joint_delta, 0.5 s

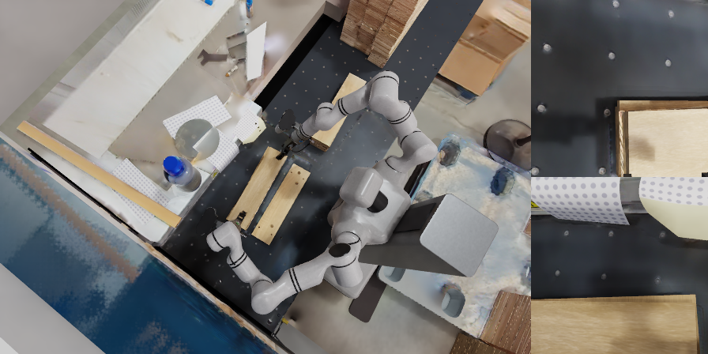R joints -55 -63 -33 -99 -5 -15 192, 384 -45 122, 27 29 -92, 18 -95 -25, 62. L joints -41 -62 95 77 92 102 -206, 354 299 124, 6 -23 -97, 8 -97 23, 62. Camera 210 329 1306, 14 -20 -97, -82 -57 0

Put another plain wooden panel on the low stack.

R492498504508498500495500 L489495505484504500506500
